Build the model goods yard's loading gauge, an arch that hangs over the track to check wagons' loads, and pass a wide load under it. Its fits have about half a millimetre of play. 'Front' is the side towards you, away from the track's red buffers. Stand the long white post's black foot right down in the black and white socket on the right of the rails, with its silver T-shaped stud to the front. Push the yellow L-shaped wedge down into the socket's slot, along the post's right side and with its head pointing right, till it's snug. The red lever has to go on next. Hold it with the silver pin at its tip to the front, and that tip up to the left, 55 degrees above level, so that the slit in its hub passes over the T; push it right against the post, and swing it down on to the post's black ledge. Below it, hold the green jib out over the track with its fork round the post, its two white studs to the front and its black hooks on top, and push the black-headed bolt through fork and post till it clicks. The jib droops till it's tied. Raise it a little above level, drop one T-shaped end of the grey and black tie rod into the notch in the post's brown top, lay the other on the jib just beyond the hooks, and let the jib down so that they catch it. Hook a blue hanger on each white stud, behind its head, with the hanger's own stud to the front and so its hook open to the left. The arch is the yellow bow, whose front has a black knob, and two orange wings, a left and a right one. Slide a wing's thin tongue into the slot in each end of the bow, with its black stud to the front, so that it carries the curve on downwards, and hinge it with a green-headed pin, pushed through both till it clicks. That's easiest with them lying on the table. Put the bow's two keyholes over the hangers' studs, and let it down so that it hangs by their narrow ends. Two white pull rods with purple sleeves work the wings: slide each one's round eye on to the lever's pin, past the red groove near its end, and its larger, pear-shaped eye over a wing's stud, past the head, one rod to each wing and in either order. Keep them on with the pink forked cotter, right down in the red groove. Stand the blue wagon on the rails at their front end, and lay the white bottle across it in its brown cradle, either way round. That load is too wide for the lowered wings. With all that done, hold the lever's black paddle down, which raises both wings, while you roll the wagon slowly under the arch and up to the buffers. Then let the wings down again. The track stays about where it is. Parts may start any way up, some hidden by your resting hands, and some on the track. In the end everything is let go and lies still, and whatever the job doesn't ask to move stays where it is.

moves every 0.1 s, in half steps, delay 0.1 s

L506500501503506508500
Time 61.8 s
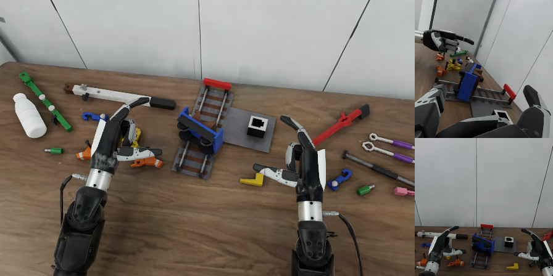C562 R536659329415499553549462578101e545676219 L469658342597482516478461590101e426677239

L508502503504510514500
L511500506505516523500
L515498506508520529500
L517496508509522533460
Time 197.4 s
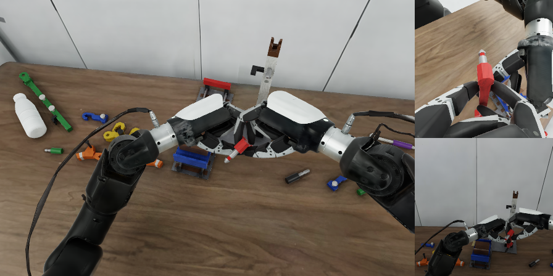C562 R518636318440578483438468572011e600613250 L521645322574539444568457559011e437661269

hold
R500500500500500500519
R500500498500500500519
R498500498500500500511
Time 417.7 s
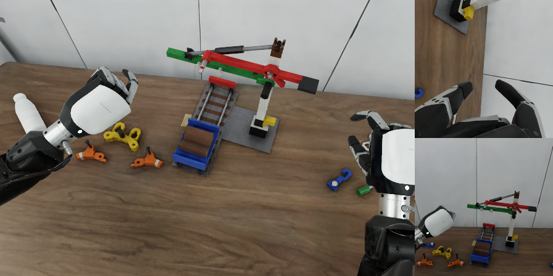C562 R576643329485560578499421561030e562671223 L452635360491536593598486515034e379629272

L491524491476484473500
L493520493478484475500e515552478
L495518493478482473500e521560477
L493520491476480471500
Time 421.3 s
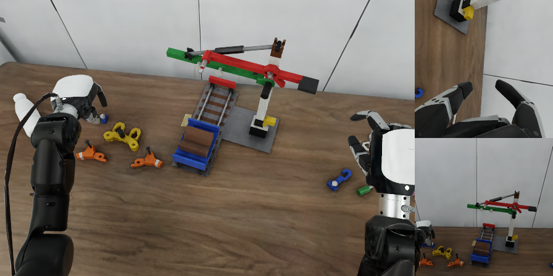C562 R576643329485560578499421561030e562671223 L429682366530596501511496599034e424660270

L504498501
L504498501
L504500499
hold
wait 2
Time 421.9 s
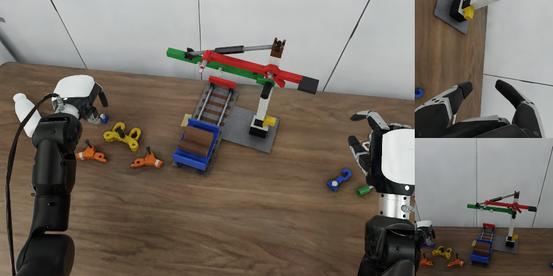C562 R576643329485560578499421561030e562671223 L430682366529596501512496599034e424660270

hold
L498514500
L498526500
L497538496496502501500
L497542494
L497534496
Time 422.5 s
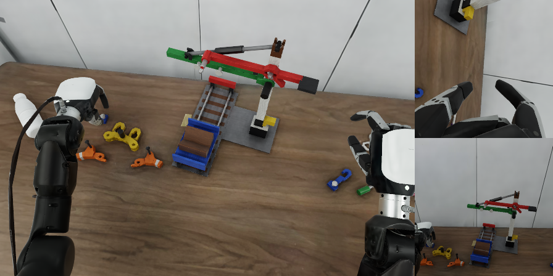C562 R576643329485560578499421561030e562671223 L429685366528596501513495599034e424661269

L499526496
L501518496498500498483
L501512496498500498483
L502510498500500498472
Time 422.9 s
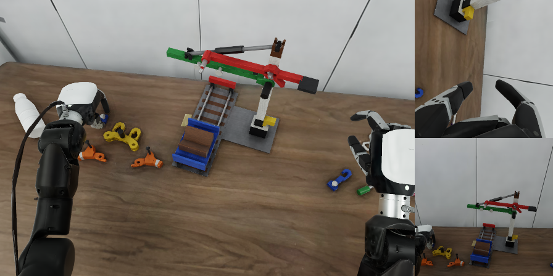C562 R576643329485560578499421561030e562671223 L429689366528596500512496599027e424661269

L502510498500500498481
L502510498498500498482
L503510495498500498482
L503508495498500498482e512502498
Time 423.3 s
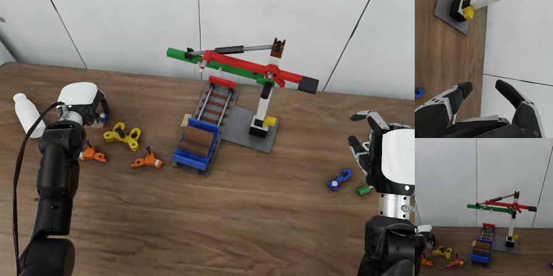C562 R576643329485560578499421561030e562671223 L429689367528596502512495599022e424661268

L501508496
L502496498
L500484498
L497466494
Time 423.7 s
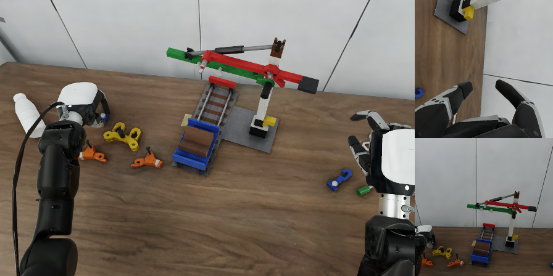C562 R576643329485560578499421561030e562671223 L429689366529596501512495599022e425661268

L497452490
L495446491
L491446491
L492464497
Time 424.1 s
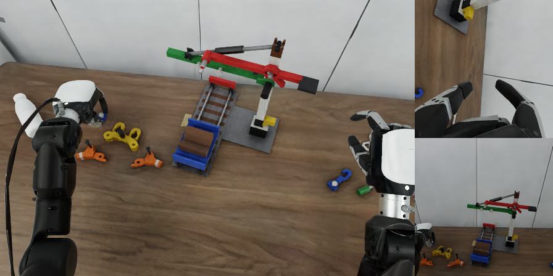C562 R576643329485560578499421561031e562671223 L429682363529596499513497599022e425661269

L492480503
L494492503
L494494501
L494494501
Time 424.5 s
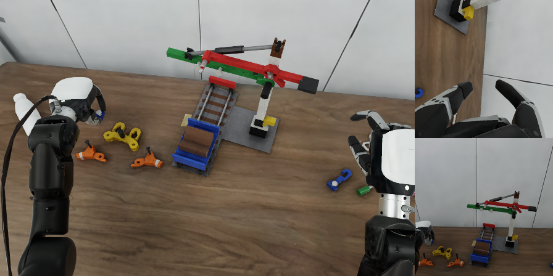C562 R576643329485560578499421561031e562671223 L429680363529596500513497599022e425661269

L494494501
L494496501
L496496501
hold
hold
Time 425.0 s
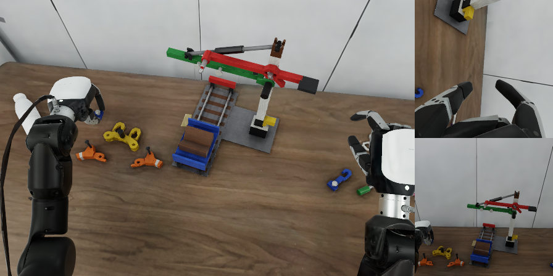C562 R576643329485560578499421561031e562671223 L428680363529596500513496599022e425661269

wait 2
L512496498507506505490
L524490497513512508490
L538486495520518511490
L545492489522522515490
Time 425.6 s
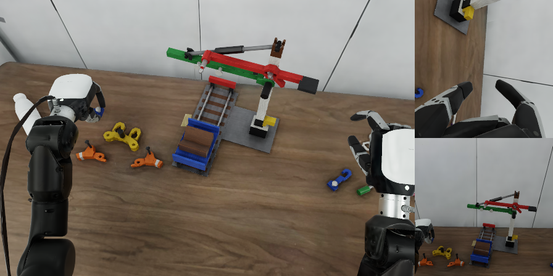C562 R576643329485560578499421561031e562671223 L430677364526596505517490598022e424662268

L551492489523524517490
L553492486522526515490
L551490487524526515490
L549490487525524517490
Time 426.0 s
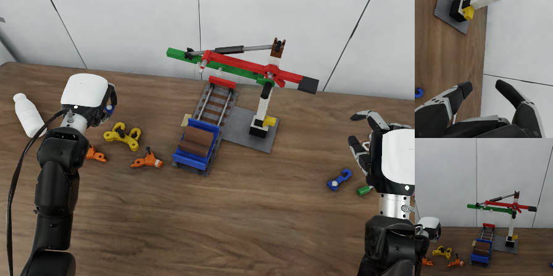C562 R576643329485560578499421561031e562671223 L439672363518597519534476591022e424666263

L547490487525524517490
L549490487525526517490
L545490487525524517490
L541490488525524519490e464502487
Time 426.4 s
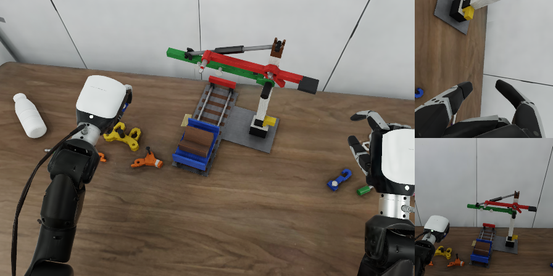C562 R576643329485560578499421561031e562671223 L449668362512593534551465578022e422668258

L541488490525524519490e459496494
L541488490525524519490
L539488490525524519490
L541488490525524517490
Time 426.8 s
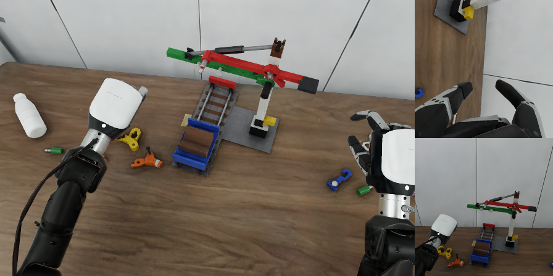C562 R576643329485560578499421561031e562671223 L457663361508586550567458561022e416668257

L541490490525524517490
L541492492523524517490e467484513
L541492492523524519490e466480519
L540486494525522521490
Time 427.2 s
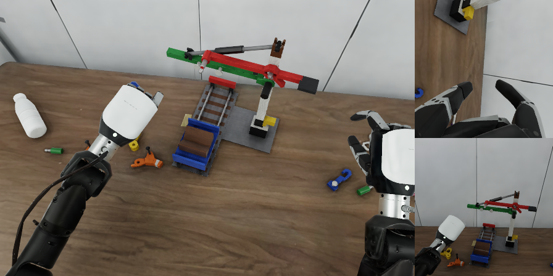C562 R576643329485560578499421561031e562671223 L466660358508577563581457541022e412666258

L542480496527522518490
L542482496527524516490
L542484496527524516490
L540484498525522517490
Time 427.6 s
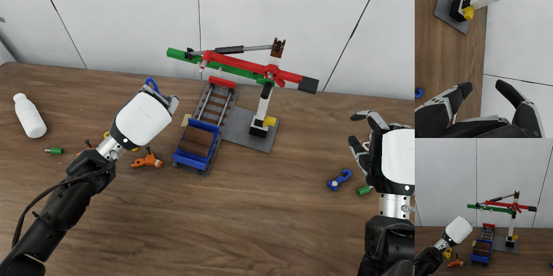C562 R576643329485560578499421561031e562671223 L475655357511565576590462519021e409663262

L540480498525522517490e491470534
L542478498527524516490e493468535
L540478498529524518490
L540480498527524518490
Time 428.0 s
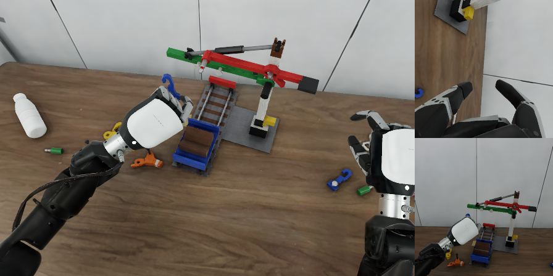C562 R576643329485560578499421561031e562671223 L484651356518551584596470498021e408658268

L538482499525522519490
L536482501527522518490
L538482500527522516490
L536484501522520515490
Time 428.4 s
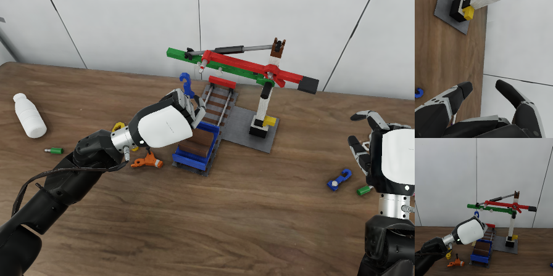C562 R576643329485560578499421561031e562671223 L492647354527536589596486476021e410652274

L529486502514514510490
L523488509511510506490
L524492511511508505490
L522496511509508505490
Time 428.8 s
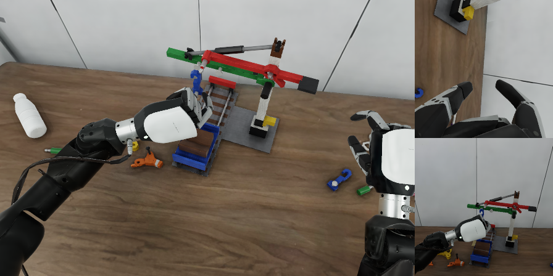C562 R576643329485560578499421561031e562671223 L496645355532530590595494468021e412648279

L517496508505506503490
L514496510
L512498510
L512500510502502502490
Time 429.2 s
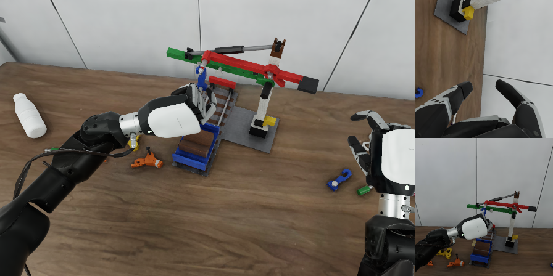C562 R576643329485560578499421561031e562671223 L498644357534529590594496466021e415645282

L512500512
L511502506
L508502501
L506502497
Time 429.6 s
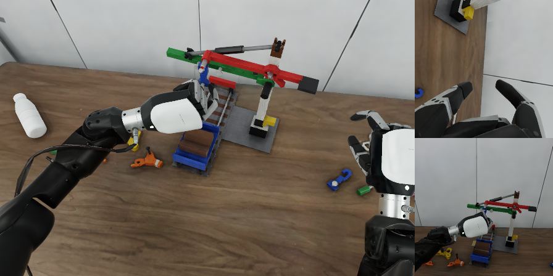C562 R576643329485560578499421561031e562671223 L499644359534528590594497466021e417644283

L506504497
L506502497
L506502497
L506502497
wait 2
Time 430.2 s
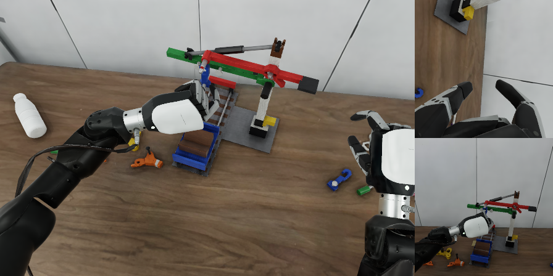C562 R576643329485560578499421561031e562671223 L500644359534528590594497465021e418644283

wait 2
L501500506502502500490
L502498512
L503498518500502498490
L502496514
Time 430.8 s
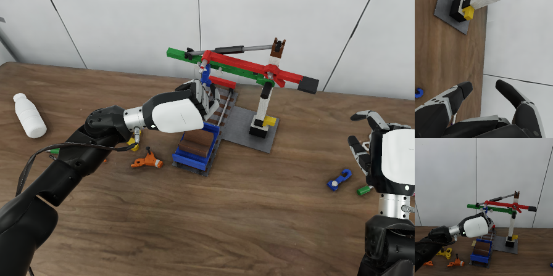C562 R576643329485560578499421561031e562671223 L500644360536527589593498464021e419643284

L502498514
L502498516502500498490
L502498512
L502496512
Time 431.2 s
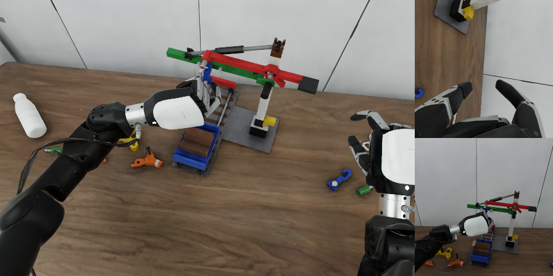C562 R576643329485560578499421561031e562671223 L501645362537527589593498463021e422642285

L502496512
L501496508
L501496504
L498496502
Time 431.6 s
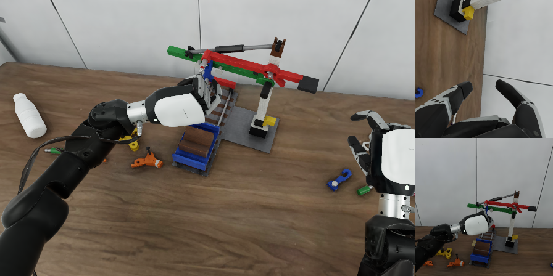C562 R576643329485560578499421561031e562671223 L501645363537526589593498463021e424641286

L498496502
L498496502
hold
hold
hold
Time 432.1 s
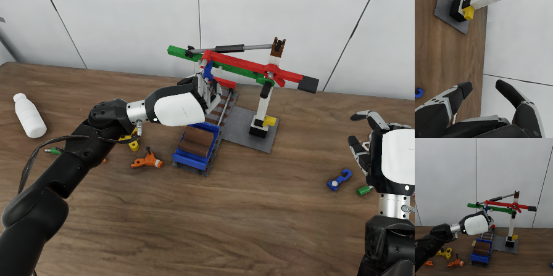C562 R576643329485560578499421561031e562671223 L501644364537526589593497463021e424640286

hold
L494498501
L490498501498502500490
L486498502
L482498505
L481500507
L481502507
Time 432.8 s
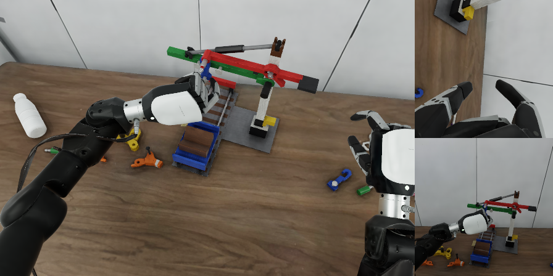C562 R576643329485560578499421561031e562671223 L499643364538526589592497462021e424640287

L483504507
L481504507
L487504506500502500490
L488506504
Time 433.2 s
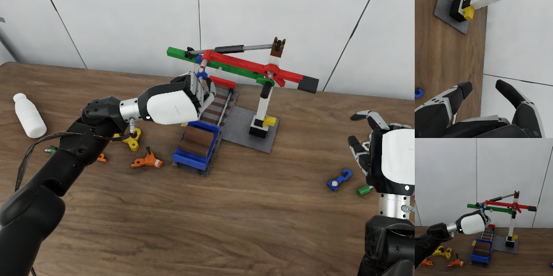C562 R576643329485560578499421561031e562671223 L497644364539527588592497460021e423639287

L495508505
L500510500
L500514500
L500514500
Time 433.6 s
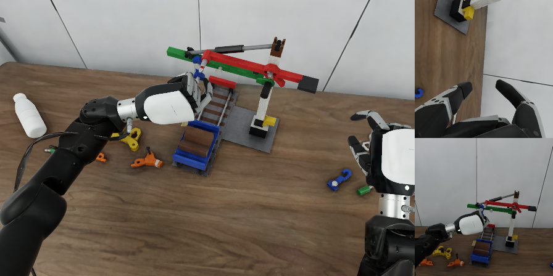C562 R576643329485560578499421561031e562671223 L496645365539527588592497461021e424639287

L500510500
L500504500
hold
hold
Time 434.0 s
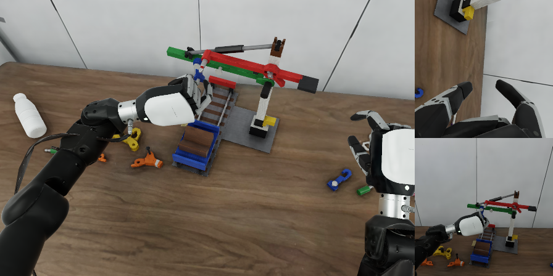C562 R576643329485560578499421561031e563671223 L496647365539527588592496461021e425639287

R500508498493496497500 L500500500500500500527
R501514496485492492500 L502500500500500500527
R505520493476490487495 L502500500500500500518
R503522492471488484495e571468490 L502500500500500500506
R501520490469484482500e580460492 L501498494
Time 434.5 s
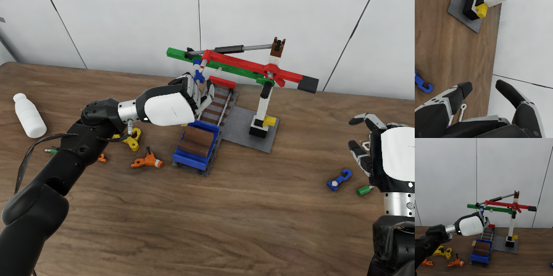C562 R577647329484570569493429570031e568669222 L496647365539527588592496461038e425639287

R506524489467484481500 L498496488
R509524491467486481500 L493492477
R507522493467486483500 L480498471
R503522493467484483500e563446515 L477500467
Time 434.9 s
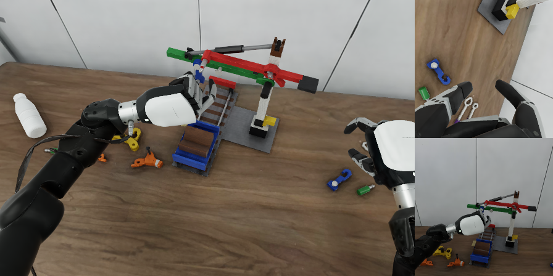C562 R577652327486586549478449583031e581661222 L497643362539525588592495460038e421641286

R507524495469484482500e563440517 L479502467
R511524492467486481500 L476498477495496495500
R513526492465486481500 L474492488492492487500
R507522495467486483500 L468488490487486478500
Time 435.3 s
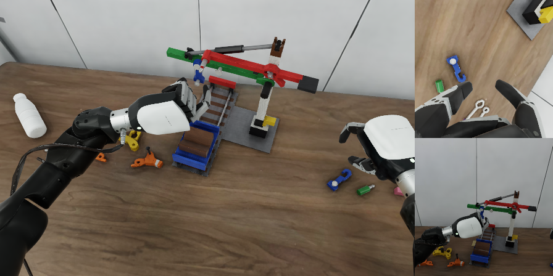C562 R577659325492597524463475590031e591650227 L493641357538525589592491463038e413646281

R508522497469486482500 L462484491484484474500
R506522497469484482500e534434538 L456488488482484472500
R505522495467484483500e534428540 L452490487480482473500
R513522494467486479500 L448492489478482473500
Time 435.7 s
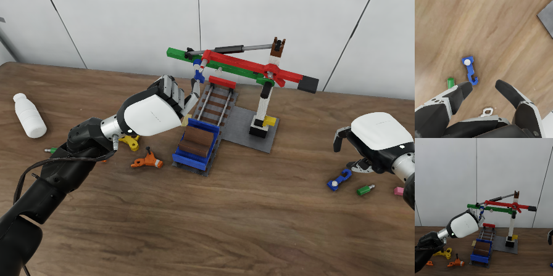C562 R577664324499600504453496588031e596642233 L487636357534528590592472474038e410651275

R514522496467486481500 L448494489480484473500
R506522497467486483500 L445498496480484475500
R506522499467486485500e500440555 L443500500478484475500
R502528498472486488500e499444547 L442504502478486473500
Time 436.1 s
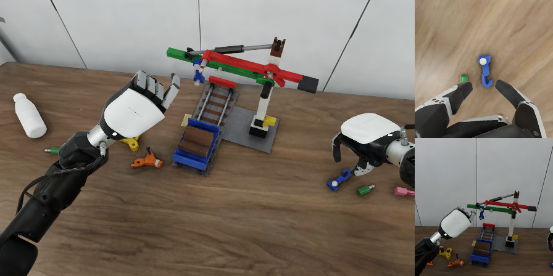C562 R578671323512597478445525580031e597632242 L475634357529535589586449492038e407658267

R512534496477488483500 L442504504478486473500
R512534496484494488500 L442510504476486473500
R505538495489496495500 L442510502478486473500
R499526496496498499500e505482505 L443514498478488473500
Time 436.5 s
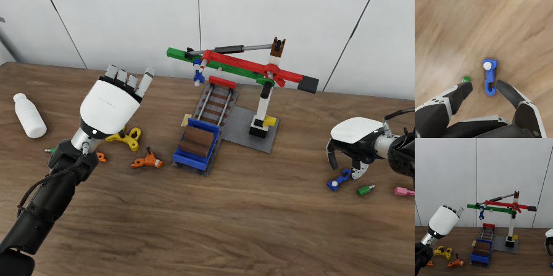C562 R579677322521593469443538573031e596627248 L464633358528542586576435507038e405661262

R500512498e510472503 L443516496476488473500
R506500499 L440518492476488473500
R506496501 L440520489476490471500
R498496502 L441522484476492471500
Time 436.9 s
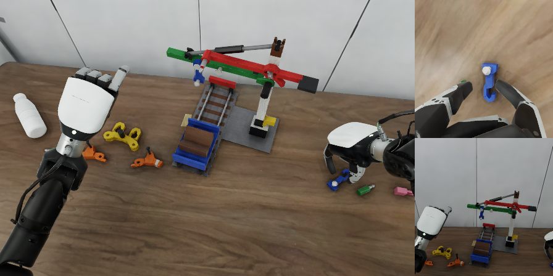C562 R580680321522592467443539572031e597624249 L451636358532551580558423526038e404665256

Re505480505 L439524483476492473500
Re507474505 L441524480476492473500
R506498501 L440526478476492473500
R504498501 L443526480478494473500
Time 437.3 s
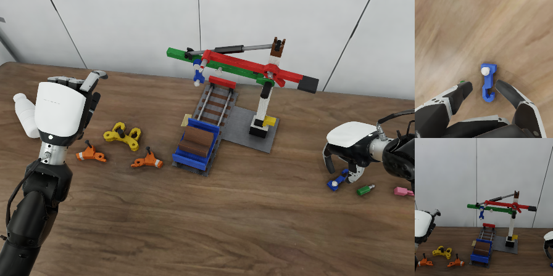C562 R579679321522592468442539572030e598622249 L440640355539557573540419542038e402668249

L449524483480496477500
L464518489486498484500
Re505476505 L471514492488498486500
Re505474505 L473510494488500486500
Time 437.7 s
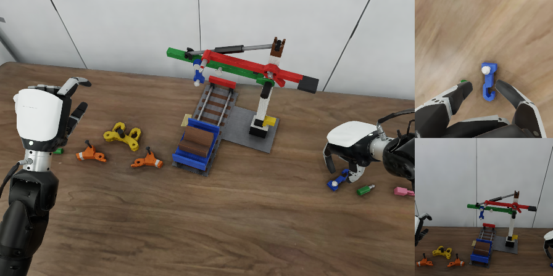C562 R579679321521592468442538572030e598621249 L433644354546558567528419551038e401669245

R508500499 L475512496488500488500
L477508495491500491500
L485506496493500495500
L487506496495500495500
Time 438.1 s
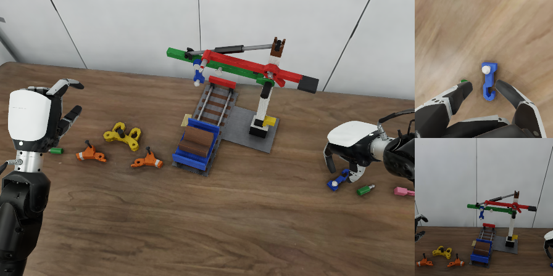C562 R579679321522592468442539572030e599618249 L429646353551558563521420556038e400669243

Re503480506 L487506496493500493500
Re503478506 L485508494491500491500
R504498501 L485506496493500493500
L488504498
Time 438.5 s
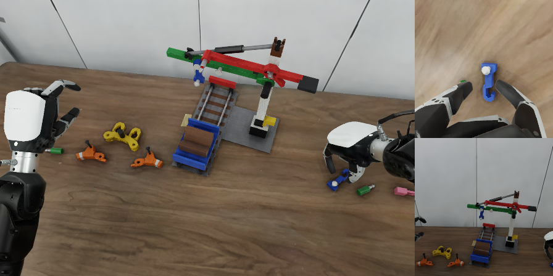C562 R579679321522592468443539572030e599616250 L427647353555558560517422560038e400670243

L493504497
L498504498
L498504498
hold
